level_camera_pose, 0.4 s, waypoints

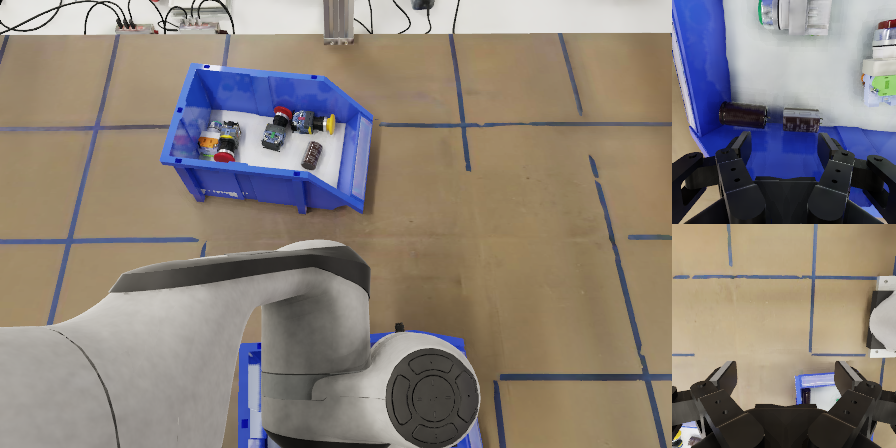R 372 409 172, 0 100 -3, 1 -3 -100, 85. L 74 687 89, 2 98 20, -99 4 -10, 60. Camera 794, 0 92 40, 100 0 0
R593602293500600497501497400085 L519672272502598520401504490060

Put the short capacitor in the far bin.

L512685271502598519401504490059
